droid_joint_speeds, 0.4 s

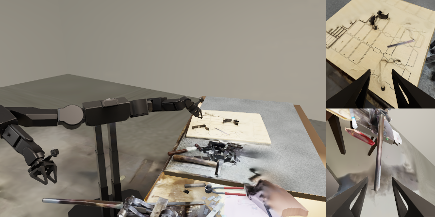R joints -37 99 54 -125 -53 6 17, 466 -353 124, 76 32 -57, 63 -60 49, 56. L joints -67 -36 84 117 59 51 -71, 91 692 117, 11 65 -75, 99 -16 1, 49. Torso joints 80. Base. Camera 1503 -307 799, -84 41 -34, 44 90 0

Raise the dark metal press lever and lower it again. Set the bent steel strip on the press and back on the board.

[0.00, 0.00, 0.00, -0.01, 0.00, 0.00, 0.00, 0.42, -0.01, -0.01, 0.01, 0.00, 0.00, 0.00, 0.00, 0.50, 0.000, 0.000, 0.000, 0.000]
